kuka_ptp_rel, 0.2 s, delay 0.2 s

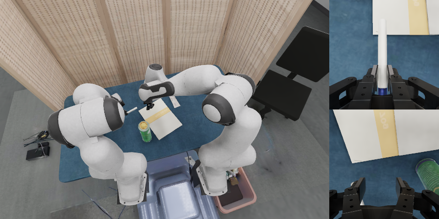R joints -4 11 42 -129 12 141 54, 415 123 185, -9 25 -96, -95 -33 0, 44. L joints -2 -2 13 -155 -52 150 74, 414 282 115, 19 -37 -91, -88 -47 0, 13. Camera -186 43 1126, 51 -3 -86, -9 -100 -2

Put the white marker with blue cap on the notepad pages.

R: GRIP(44.1)
L: PTP_REL {A1 -0.73, A2 -0.90, A3 -0.80, A4 -0.77, A5 0.03, A6 0.35, A7 -0.21}
L: GRIP(0.0)
